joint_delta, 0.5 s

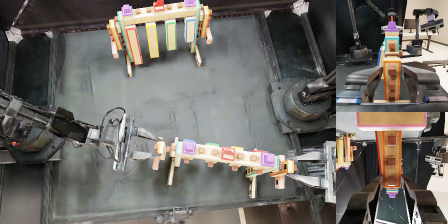R joints 97 -1 41 -64 96 134, -224 -296 209, 25 93 -27, -96 26 0, 31. L joints -19 0 56 -5 -55 3, -133 45 207, -26 -96 -1, -96 26 0, 31. Camera -273 25 910, 32 -2 -95, -11 -99 -1

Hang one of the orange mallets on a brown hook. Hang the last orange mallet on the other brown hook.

R489497504492489496469 L502507491500503499469
